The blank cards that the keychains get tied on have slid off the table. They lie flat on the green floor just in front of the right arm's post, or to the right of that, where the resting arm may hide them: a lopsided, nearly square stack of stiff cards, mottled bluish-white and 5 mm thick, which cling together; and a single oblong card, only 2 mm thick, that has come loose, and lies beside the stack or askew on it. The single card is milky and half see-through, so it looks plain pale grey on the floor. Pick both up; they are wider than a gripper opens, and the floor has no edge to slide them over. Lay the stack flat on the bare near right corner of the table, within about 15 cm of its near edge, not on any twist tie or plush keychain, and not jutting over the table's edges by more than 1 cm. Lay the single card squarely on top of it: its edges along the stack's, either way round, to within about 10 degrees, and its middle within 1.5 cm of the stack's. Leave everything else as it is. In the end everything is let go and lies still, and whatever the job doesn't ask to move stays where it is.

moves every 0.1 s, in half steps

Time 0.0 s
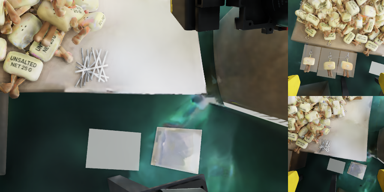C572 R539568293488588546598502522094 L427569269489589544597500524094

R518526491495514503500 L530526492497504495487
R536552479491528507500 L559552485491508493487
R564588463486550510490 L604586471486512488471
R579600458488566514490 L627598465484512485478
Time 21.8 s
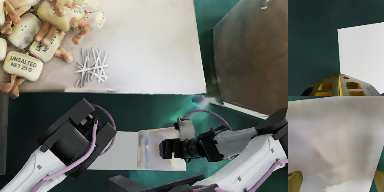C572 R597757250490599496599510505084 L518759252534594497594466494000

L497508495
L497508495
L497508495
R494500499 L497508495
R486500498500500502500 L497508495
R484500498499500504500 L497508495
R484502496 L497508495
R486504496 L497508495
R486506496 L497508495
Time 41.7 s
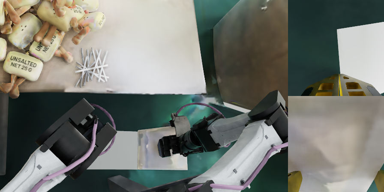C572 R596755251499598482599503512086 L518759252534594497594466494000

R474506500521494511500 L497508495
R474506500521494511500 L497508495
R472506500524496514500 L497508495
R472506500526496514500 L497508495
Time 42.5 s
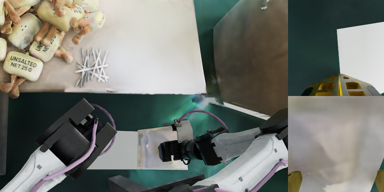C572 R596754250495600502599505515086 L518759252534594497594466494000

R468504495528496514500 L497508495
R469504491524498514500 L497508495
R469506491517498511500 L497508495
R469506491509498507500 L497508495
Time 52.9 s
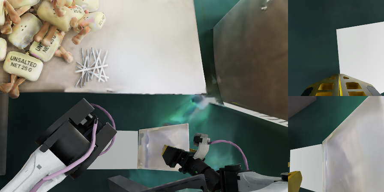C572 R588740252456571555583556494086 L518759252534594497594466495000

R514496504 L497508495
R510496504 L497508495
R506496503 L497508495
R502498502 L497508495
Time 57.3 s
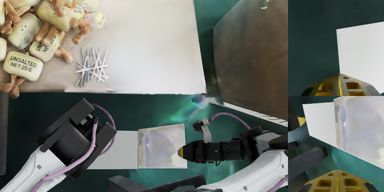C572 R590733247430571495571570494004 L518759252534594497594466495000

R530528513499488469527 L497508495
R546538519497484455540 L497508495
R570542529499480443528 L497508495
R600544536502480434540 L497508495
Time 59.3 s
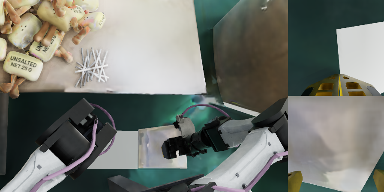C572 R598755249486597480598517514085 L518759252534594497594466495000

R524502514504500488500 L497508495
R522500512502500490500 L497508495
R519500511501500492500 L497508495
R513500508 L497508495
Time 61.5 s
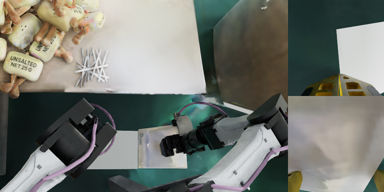C572 R597756251491598481598512514085 L518759252534594497594466495000

R473506490 L497508495
R472506488499500506500 L497508495
R473506490499500506500 L497508495
R477506490499500506500 L497508495
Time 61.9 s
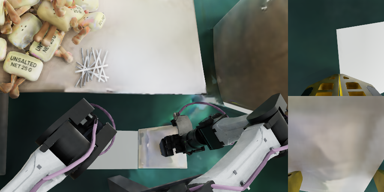C572 R597757251491598481598511514085 L518759252534594497594466495000

R479506491 L497508495
R477506490499500506500 L497508495
R477506490499500506500 L497508495
R476506488499500506500 L497508495
R479504491499500506500 L497508495
R481504493 L497508495
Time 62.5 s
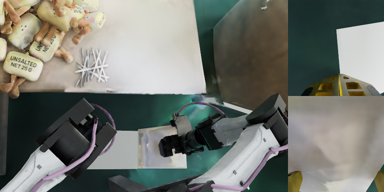C572 R597757251492598481598511514085 L518759252534594497594466495000

R485502494 L497508495
R485502494 L497508495
R485502494 L497508495
R485502494 L497508495
R485502494 L497508495
R485502494 L497508495
R487502494 L497508495
R485502494 L497508495
R487502494 L497508495
R487502494 L497508495
R487502494 L497508495
R487502494 L497508495
R479502495 L497508495
R469502493499502506500 L497508495
R467502491499502508500 L497508495
R467500491499502508500 L497508495
R467496491498500510500 L497508495
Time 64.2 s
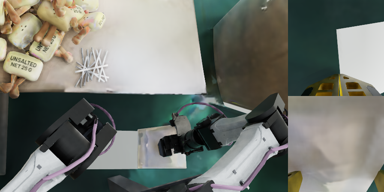C572 R596757251492598481599510514085 L518759252534594497594466495000

R467494491498500510500 L497508495
R469492493500498510500 L497508495
R470490497504498511500 L497508495
R472488500512496512500 L497508495
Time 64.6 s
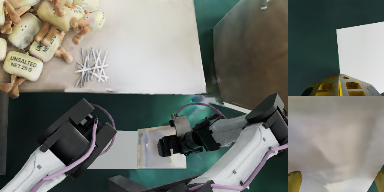C572 R596757251494598483599508514086 L518759252534594497594466495000

R471484502518496513500 L497508495
R471482502524494518500 L497508495
R471480502523494520500 L497508495
R469482501525494520500 L497508495
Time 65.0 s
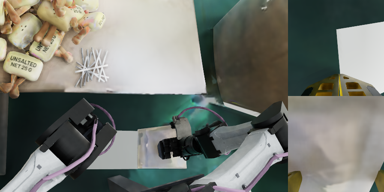C572 R596757251494600492599507514086 L518759252534594497594466495000

R469482501526492518500 L497508495
R467480501526492518500 L497508495
R467480501525492520500 L497508495
R465480501523492520500 L497508495
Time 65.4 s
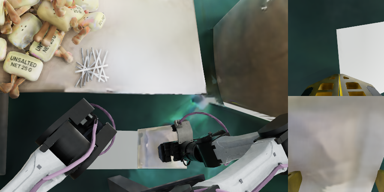C572 R596756251492599506598507516086 L518759252534594497594466495000

R465482501525490520500 L497508495
R464482500525490520500 L497508495
R464482500525490520500 L497508495
R462482500526490518500 L497508495
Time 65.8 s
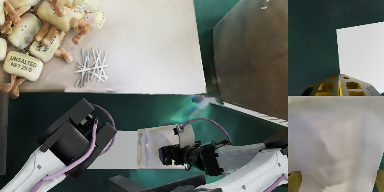C572 R596756251489598517598507518086 L518759252534594497594466495000

R462484500526490518500 L497508495
R460484500526490518500 L497508495
R460486500526492518500 L497508495
R460488500526492518500 L497508495
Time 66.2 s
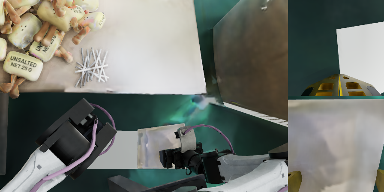C572 R596754250487594530598506521086 L518759252534594497594466495000

R460488500526490518500 L497508495
R458490500526490518500 L497508495
R458488500525490520500 L497508495
R456488499525490520500 L497508495
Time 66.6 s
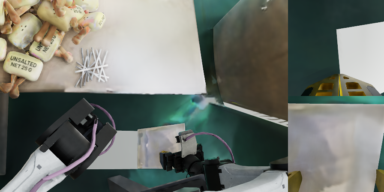C572 R596754250485590542597505524086 L518759252534594497594466495000

R456488499523490520500 L497508495
R460490498522492517500 L497508495
R464494495518494517500 L497508495
R464494495512496516500 L497508495
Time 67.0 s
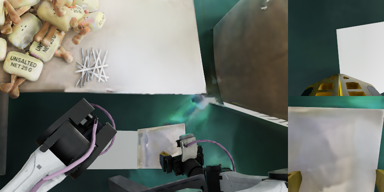C572 R596754250484584552597503526086 L518759252534594497594466495000

R464492496505496517500 L497508495
R464492496502496516500 L497508495
R464492495500496516500 L497508495
R464494496500496516500 L497508495
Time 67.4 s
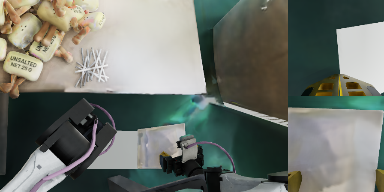C572 R596754250483583553596502527086 L518759252534594497594466495000

R464494496500498516500 L497508495
R464494496498498516500 L497508495
R464494496498498514500 L497508495
R466494497498498514500 L497508495
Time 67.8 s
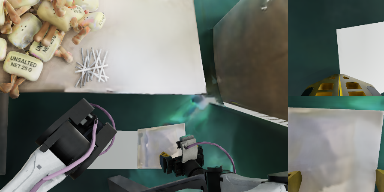C572 R596754250483583553596502527086 L518759252534594497594466495000

R466494497498498514500 L497508495
R466494497498498514500 L497508495
R466496497498500514500 L497508495
R466496497498500514500 L497508495
R466496497498500514500 L497508495
R466494499497506518500 L497508495
R465492501497510520500 L497508495
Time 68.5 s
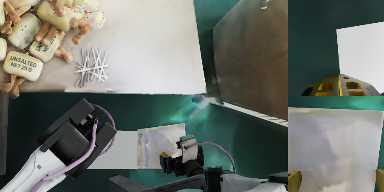C572 R596754250483583553596503527086 L518759252534594497594466495000

R467490503496518524500 L497508495
R469488505496524526500 L497508495
R469488505496526526500 L497508495
R469488505496526524500 L497508495
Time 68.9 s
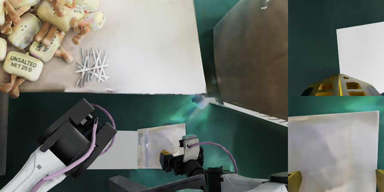C572 R596753251483581556598508519086 L518759252534594497594466495000

R471490506497524522500 L497508495
R471492506495524521500 L497508495
R471492506496524524500 L497508495
R471492506496524524500 L497508495
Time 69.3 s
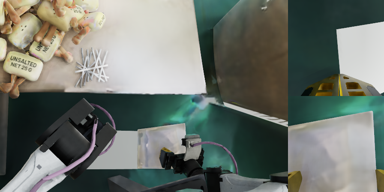C572 R595752252484580558599513509086 L518759252534594497594466495000

R469492505496522524500 L497508495
R469490505497520522500 L497508495
R467492503495516519500 L497508495
R467494501495510517500 L497508495
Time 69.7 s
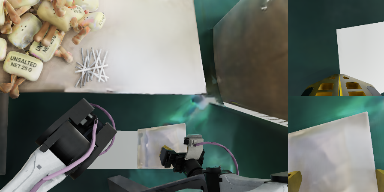C572 R595751252485579559599516502086 L518759252534594497594466495000

R467498501496508516500 L497508495
R468498499496506516500 L497508495
R468498499496506516500 L497508495
R468498499496506514500 L497508495
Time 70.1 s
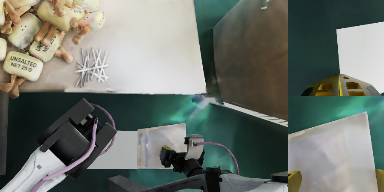C572 R596751252485579559599517501086 L518759252534594497594466495000

R468498499496506514500 L497508495
R468498499496504514500 L497508495
R468500499496504514500 L497508495
R468500499496504514500 L497508495
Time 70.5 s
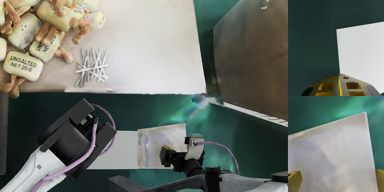C572 R596751253486579559598517500086 L518759252534594497594466495000

R468500499496502514500 L497508495
R468500499496502514500 L497508495
R468500499496502514500 L497508495
R468496499495504517500 L497508495
R466492499497504522500 L497508495
R460488500495506530500 L497508495
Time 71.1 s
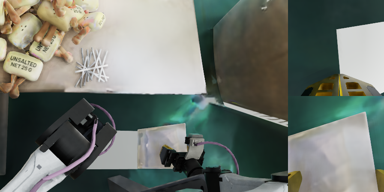C572 R596750253485579559598518500086 L518759252534594497594466495000

R456482499496506536500 L497508495
R456482499496508538500 L497508495
R454482499496508538500 L497508495
R456484499496508538500 L497508495
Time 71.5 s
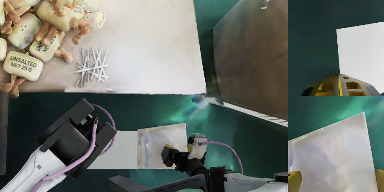C572 R596748253481578560597525498086 L518759252534594497594466495000

R456482499496508538500 L497508495
R454482499496508540500 L497508495
R454480499496506540500 L497508495
R452478497496504540500 L497508495
